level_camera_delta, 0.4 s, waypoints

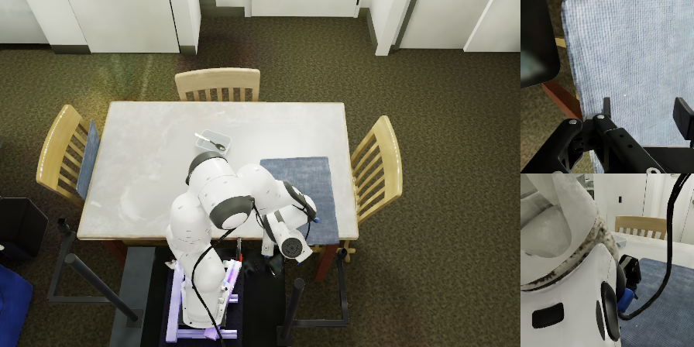R 130 1493 684, 6 83 55, 12 -56 82, 60. Camera 1563, 1 84 54, 100 -1 0

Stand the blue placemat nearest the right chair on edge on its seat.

R516526454502509498500
